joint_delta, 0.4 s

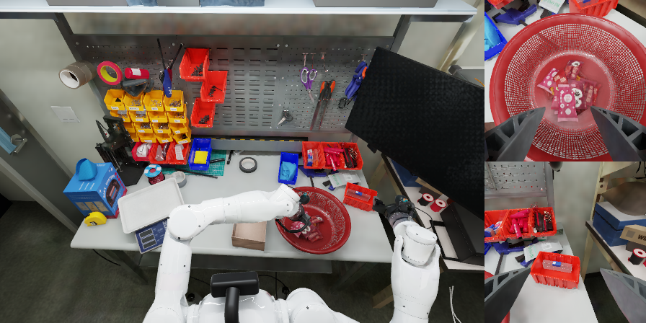R joints -143 -30 176 -104 74 59 4, 397 -638 260, 84 -28 -47, -32 -95 0, 77. L joints -28 -97 3 -77 -155 48 45, 386 -284 188, 31 -40 -86, -80 -60 0, 51. Camera -126 -18 1120, 67 -3 -74, -6 -100 -2

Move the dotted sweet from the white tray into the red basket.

done
